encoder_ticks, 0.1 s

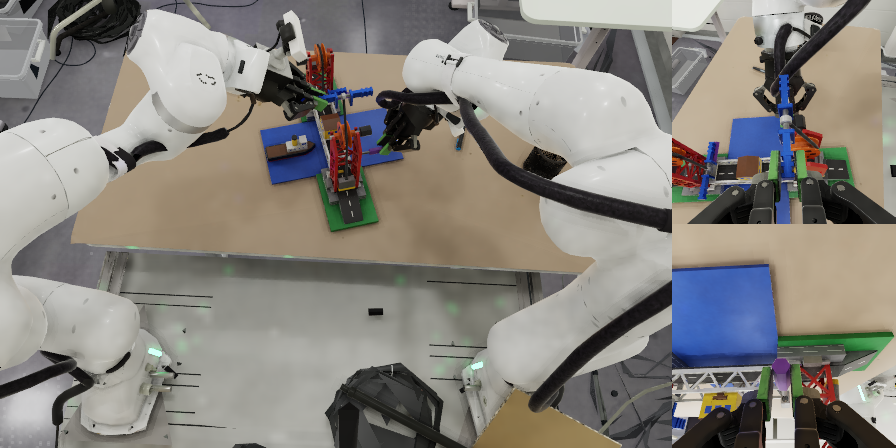R joints 15 2 5 -130 39 128 73, 455 -133 83, -14 48 -87, -96 -28 0, 15. L joints -9 -23 -26 -136 -68 139 83, 410 12 285, 21 -74 -64, -96 -27 0, 12. Camera -224 -27 1051, 44 0 -90, 4 -100 2
2217,2075,2110,573,2486,3501,2882,15,1951,1781,1753,495,1270,3634,2996,12

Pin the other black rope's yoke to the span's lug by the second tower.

2217,2075,2110,573,2486,3501,2882,0,1953,1838,1763,509,1254,3656,3051,0
